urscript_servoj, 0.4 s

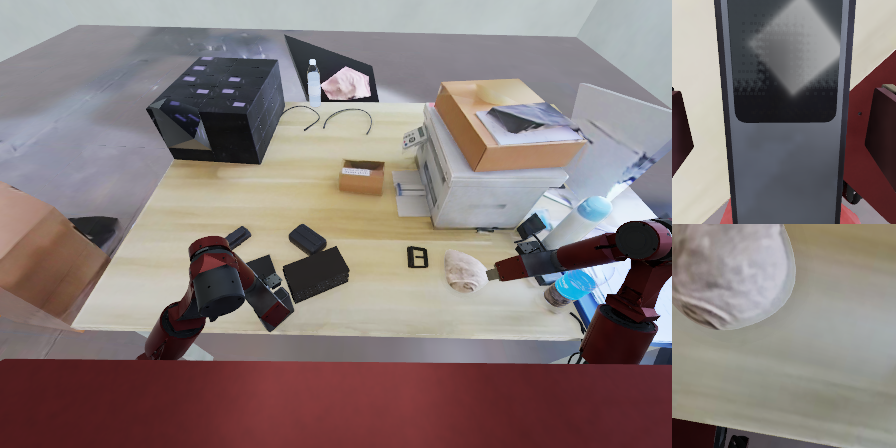R joints 120 -70 -78 -118 28 130 -7, 422 -418 139, 34 6 -94, 18 -98 0, 92. L joints -99 -99 153 -129 0 132 -20, 356 162 98, 13 -12 -98, -70 -72 -1, 66. Torso joints 566. Base. Head 0 52. Camera 94 0 730, 63 1 -78, 1 -100 0
servoj([2.0914, -1.2188, -1.3648, -2.0626, 0.4809, 2.2752, -0.1229]) # right
rq_move(1) # right
servoj([-1.7265, -1.7268, 2.6757, -2.2539, -0.0052, 2.3005, -0.3468]) # left
rq_move(73) # left
set_torso([0.566])
set_base([0.000, 0.000, 0.0000])
set_head([0.0002, 0.8990])

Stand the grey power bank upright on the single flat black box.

servoj([-1.7058, -1.7366, 2.6563, -2.2359, 0.0159, 2.2833, -0.3172]) # left
rq_move(255) # left
set_base([0.000, 0.000, 0.0003])
